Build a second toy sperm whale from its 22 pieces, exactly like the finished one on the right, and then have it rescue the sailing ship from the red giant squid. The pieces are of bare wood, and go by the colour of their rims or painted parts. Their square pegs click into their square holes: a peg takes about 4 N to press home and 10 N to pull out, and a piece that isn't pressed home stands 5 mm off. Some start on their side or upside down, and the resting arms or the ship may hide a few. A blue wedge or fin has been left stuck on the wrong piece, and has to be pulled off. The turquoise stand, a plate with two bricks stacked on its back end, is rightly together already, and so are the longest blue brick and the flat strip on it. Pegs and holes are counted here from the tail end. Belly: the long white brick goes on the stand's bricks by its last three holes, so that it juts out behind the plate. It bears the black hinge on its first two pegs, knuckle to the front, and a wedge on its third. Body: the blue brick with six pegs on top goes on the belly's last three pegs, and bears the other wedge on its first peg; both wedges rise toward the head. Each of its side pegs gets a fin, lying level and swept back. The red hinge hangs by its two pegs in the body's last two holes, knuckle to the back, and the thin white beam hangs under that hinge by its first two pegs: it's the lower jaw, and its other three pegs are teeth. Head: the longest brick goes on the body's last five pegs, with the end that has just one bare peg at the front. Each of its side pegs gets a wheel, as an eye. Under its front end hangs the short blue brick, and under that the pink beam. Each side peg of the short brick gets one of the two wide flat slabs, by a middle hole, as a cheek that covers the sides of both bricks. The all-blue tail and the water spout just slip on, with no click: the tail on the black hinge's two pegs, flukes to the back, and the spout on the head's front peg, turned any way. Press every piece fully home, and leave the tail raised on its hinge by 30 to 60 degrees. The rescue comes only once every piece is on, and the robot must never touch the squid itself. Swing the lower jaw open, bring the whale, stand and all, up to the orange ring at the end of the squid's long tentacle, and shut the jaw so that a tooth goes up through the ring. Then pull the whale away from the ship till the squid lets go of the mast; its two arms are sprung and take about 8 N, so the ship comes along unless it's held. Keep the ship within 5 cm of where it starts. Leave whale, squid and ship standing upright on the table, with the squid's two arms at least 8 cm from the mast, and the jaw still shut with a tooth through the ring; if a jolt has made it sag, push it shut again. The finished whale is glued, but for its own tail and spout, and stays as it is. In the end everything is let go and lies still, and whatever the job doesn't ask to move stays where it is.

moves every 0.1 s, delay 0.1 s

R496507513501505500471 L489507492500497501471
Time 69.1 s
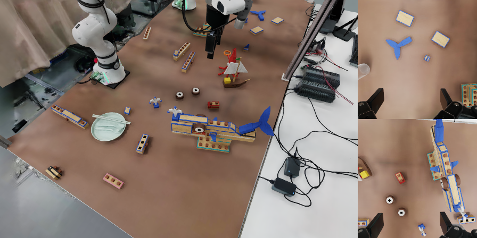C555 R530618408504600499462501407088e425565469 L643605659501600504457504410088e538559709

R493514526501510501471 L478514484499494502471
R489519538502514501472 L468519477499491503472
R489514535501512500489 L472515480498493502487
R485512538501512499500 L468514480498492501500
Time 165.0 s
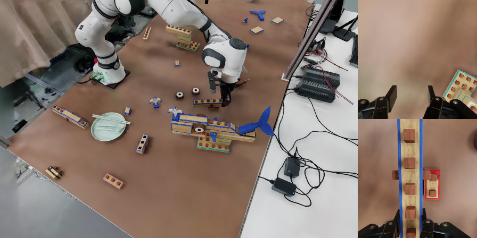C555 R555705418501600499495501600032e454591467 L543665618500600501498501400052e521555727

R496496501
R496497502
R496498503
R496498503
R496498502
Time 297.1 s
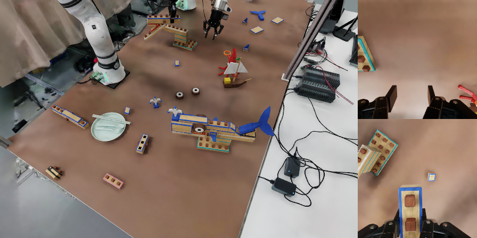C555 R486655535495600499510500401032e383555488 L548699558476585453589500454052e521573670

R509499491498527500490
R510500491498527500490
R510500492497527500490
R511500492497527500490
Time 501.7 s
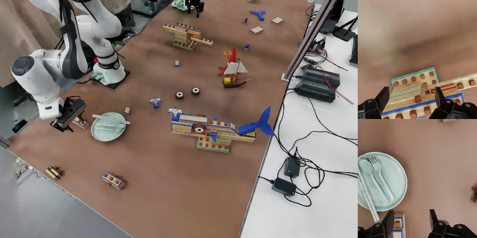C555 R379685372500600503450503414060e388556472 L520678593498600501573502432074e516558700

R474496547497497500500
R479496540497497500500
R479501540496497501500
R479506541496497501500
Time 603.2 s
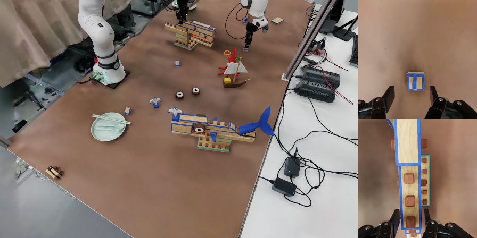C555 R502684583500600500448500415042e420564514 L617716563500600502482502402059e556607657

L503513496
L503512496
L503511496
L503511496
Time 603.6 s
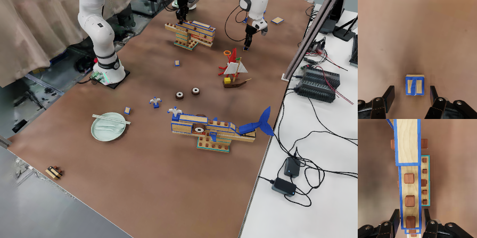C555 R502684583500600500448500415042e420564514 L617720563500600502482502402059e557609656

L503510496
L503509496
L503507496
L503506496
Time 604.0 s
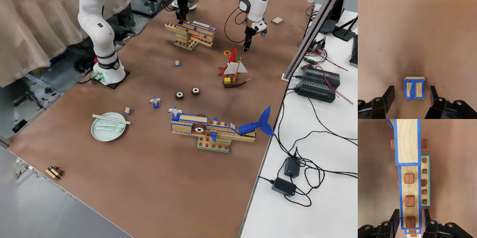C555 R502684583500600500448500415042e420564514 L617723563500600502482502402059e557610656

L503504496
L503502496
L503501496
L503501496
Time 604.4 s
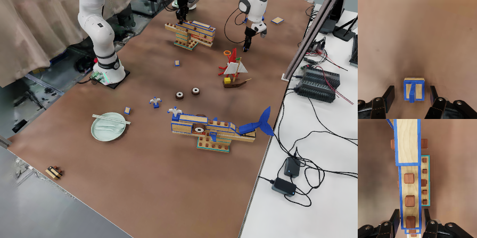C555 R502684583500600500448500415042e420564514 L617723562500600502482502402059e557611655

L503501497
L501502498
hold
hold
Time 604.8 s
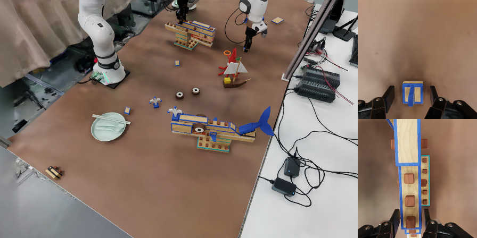C555 R502684583500600500448500415042e420564514 L618723562501600500483500401059e557611656

L498500499
L498499499
hold
hold
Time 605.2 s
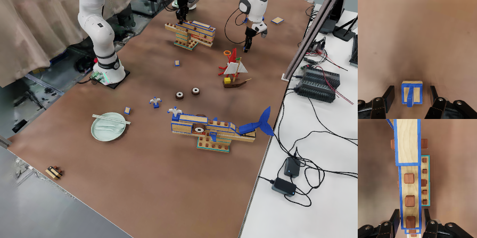C555 R502684583500600500448500415042e420564514 L617724561500600500483500402059e557611656

hold
hold
L500499501501500500460
L500499501501500500460
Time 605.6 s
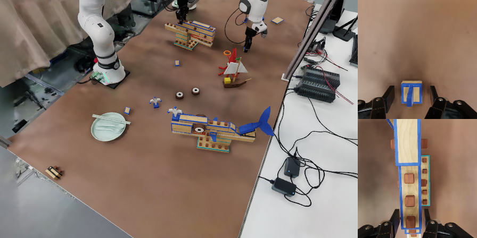C555 R502684583500600500448500415042e420564514 L618723561500600500483500401058e557611656

L500499501501500500460
L500500501501500500460
L499500501501500500469
L499500502501500500469
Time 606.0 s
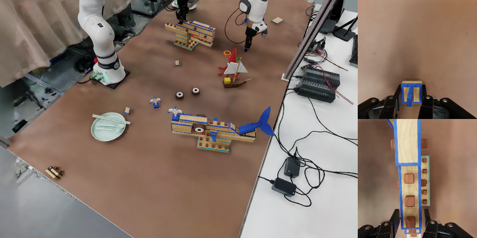C555 R502684583500600500448500415042e420564514 L618723561500600500483500401031e557611656

L499500501501500500469
hold
hold
hold
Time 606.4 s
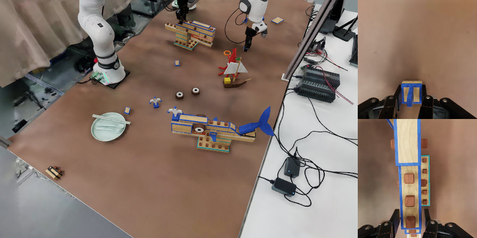C555 R502684583500600500448500415042e420564514 L617723561500600500483500401031e557611656

hold
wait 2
L499478501501499501490
L497455502501498502490
L488443505503493507490
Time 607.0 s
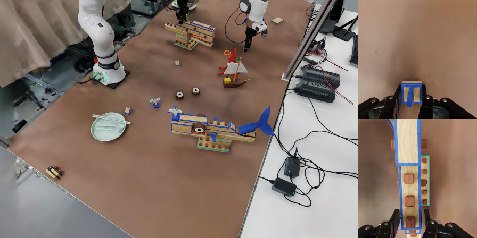C555 R502684583500600500448500415042e420564514 L617721561499600501483501402031e557610656

L478438510504487511490
L470444514505482515490
L468454515506480517490
L468462516506479518490
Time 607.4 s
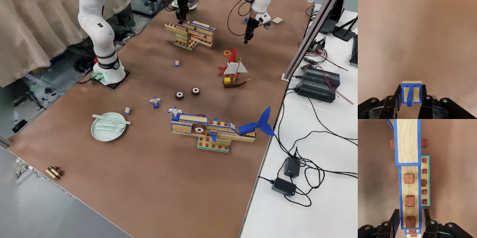C555 R502684583500600500448500415042e420564514 L609702564485599506497506400031e557605658

L468466515506479519490
L469467513506479519490
L469466513506479519490
L469465512506478518490
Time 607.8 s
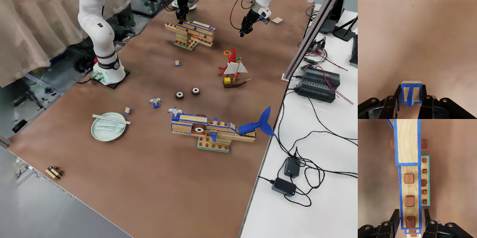C555 R502684583500600500448500415042e420564514 L600694568465593508514514402031e559604660

L468464512506478518490
L467469513507478518490
L467475514507479518490
L466483515508479518490
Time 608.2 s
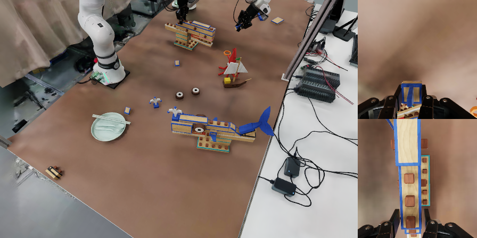C555 R502684583500600500448500415042e420564514 L592686570448585505530524407031e561602663

L464490517508478518490
L463494519509478519490
L462494520509478519490
L462493521509478519490
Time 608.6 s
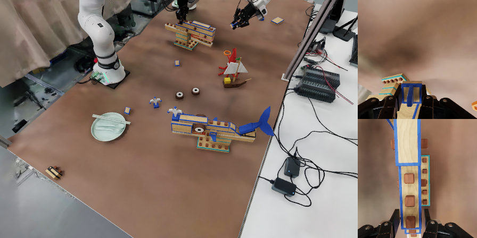C555 R502684583500600500448500415042e420564514 L584685572434575500540535415031e562600665

L462492521509478518490
L463492521509478518490
L463493521509477517490
L463495520509477517490
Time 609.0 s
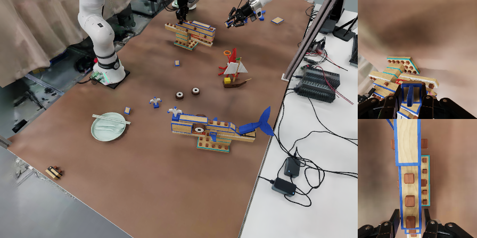C555 R502684583500600500448500415042e420564514 L575684576421561492546549426031e563595669

L463496521509477517490
L463496521510476517490
L464497521510476516490
L464497521511476516490
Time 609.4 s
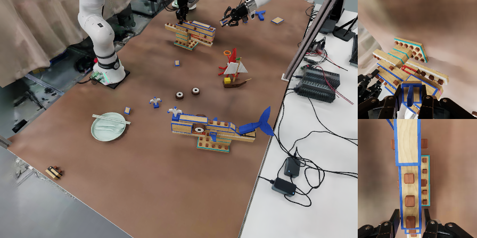C555 R502684583500600500448500415042e420564514 L565683579414546480548563439031e563590674

L464497522511477516490
L464497523512477516490
L464497523512477516490
L464498523512477516490
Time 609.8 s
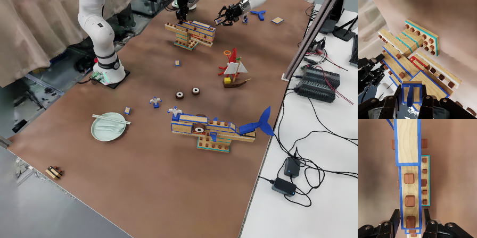C555 R502684583500600500448500415042e420564514 L556682582411532466545575452031e561584678

L464498524512477516490
L465499524513477516490
L465500525513477516490
L466500526514477516490
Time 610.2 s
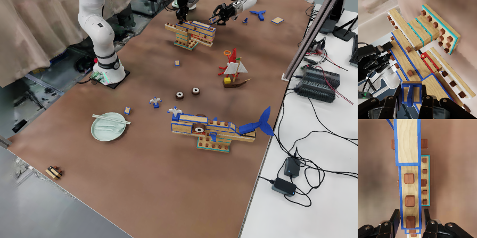C555 R502684583500600500448500415042e420564514 L547682584415518451537586466031e559580682

L465501526514477516490
L465504527514478516490
L465507528515478516490
L466513529515478517490
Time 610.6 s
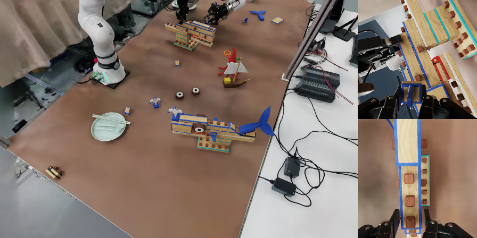C555 R502684583500600500448500415042e420564514 L537681587425505434524595480031e556576684

L466519529515479517490
L467524530514479516490
L469526529513481514490
L475523527511485510490
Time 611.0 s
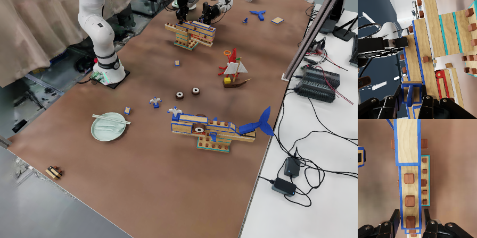C555 R502684583500600500448500415042e420564514 L530685590436499423510599490031e555575685

L478520519510489507490
L481516511508492505490
L482515506507494503490
L482515506506495502490
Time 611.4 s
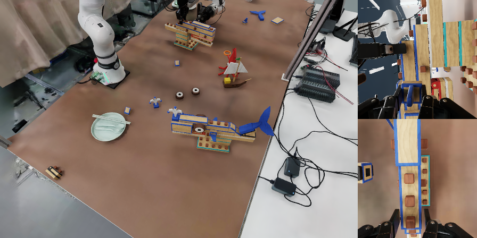C555 R502684583500600500448500415042e420564514 L526687590443497418503600495031e555576684

L483516508507496501490
L483517509507497501490
L483517510507497501490
L483517510507497500490
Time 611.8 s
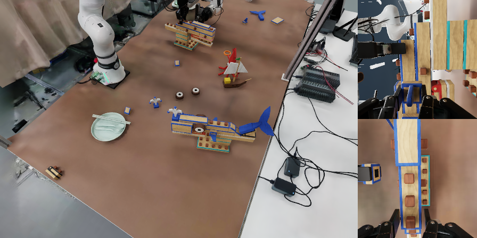C555 R502684583500600500448500415042e420564514 L523687587446496416500600495031e555577683

L483517510507497500490
L485516512507498499490
L486516514506499499490
L489515515506499499490
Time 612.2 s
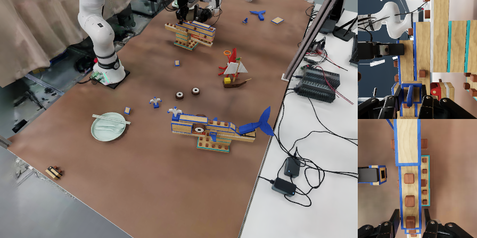C555 R502684583500600500448500415042e420564514 L522688586447496415499600496031e556577682

L490515515506499498490
L490514515506499498490
L490514515506499498490
L491511514505499499490
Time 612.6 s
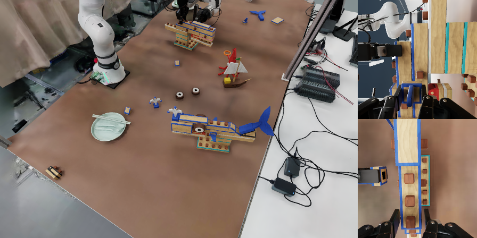C555 R502684583500600500448500415042e420564514 L521690587447498415499600498031e556577682

L493506511504500499490
L496501506
L499498502
L501495500
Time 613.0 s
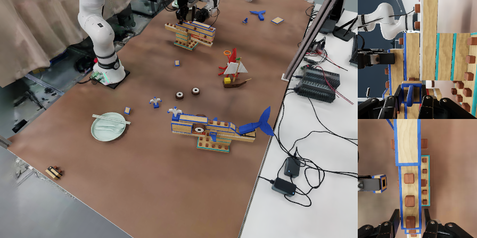C555 R502684583500600500448500415042e420564514 L519693590448501415499600501031e555577682

L501495499
L501496500
L500498500
hold
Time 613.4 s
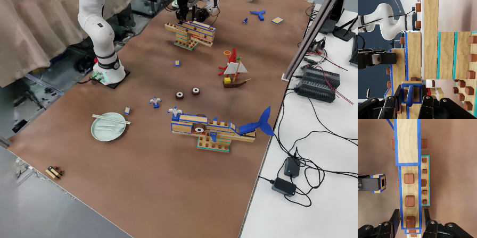C555 R502684583500600500448500415042e420564514 L519692590447501415501600501031e554576682

hold
hold
hold
hold
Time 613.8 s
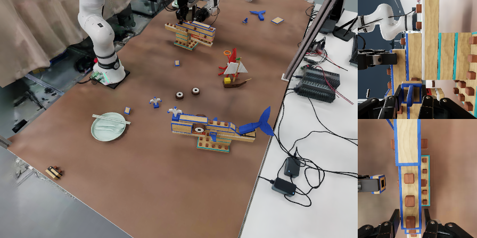C555 R502684583500600500448500415042e420564514 L519692590447501415501600501031e554576682

L497501495
L494501491
L492501489
L492502488500499500490
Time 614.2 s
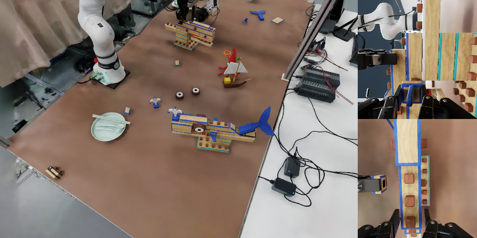C555 R502684583500600500448500415042e420564514 L518691589448501415500600502031e553576682

L495502489
L496502489
L497502489
L498502489
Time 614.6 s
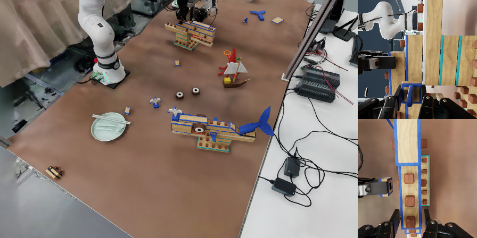C555 R502684583500600500448500415042e420564514 L516691587448502414499600502031e552576681

L499502489
L499502489
L500502490
L500503491
